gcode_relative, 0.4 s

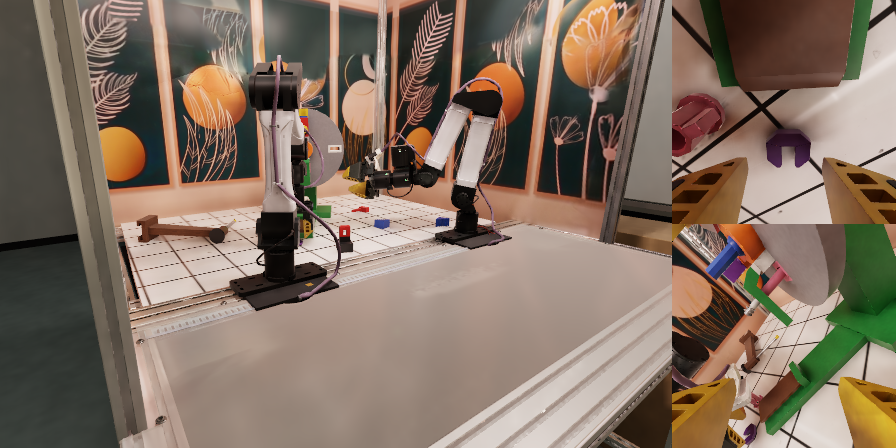R 277 -71 147, 77 63 -12, 42 -63 -65, 69. L 210 159 34, 1 -1 -100, -61 -79 0, 49. Camera -667 608 328, 80 -54 -26, -55 -83 0

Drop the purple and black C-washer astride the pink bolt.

T1 G91 G1 X0.0 Y0.0 Z0.0 A0.0 B0.0 C0.0 S70.1
T2 G91 G1 X0.0 Y0.2 Z-2.7 A0.0 B0.0 C0.0 S48.9
